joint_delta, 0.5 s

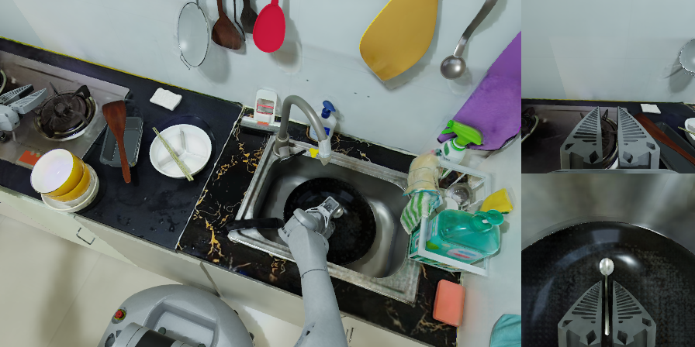R joints -6 -47 -66 -73 109 -19 -51, 650 -376 25, 47 -25 -85, -46 -89 0, 21. L joints 58 39 -39 -116 -38 58 -14, 609 540 373, 93 4 -38, 4 -100 0, 39. Camera 184 -309 1157, 44 16 -88, 34 -94 -1

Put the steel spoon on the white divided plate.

R499499499500498501506479 L500500500500500500500501
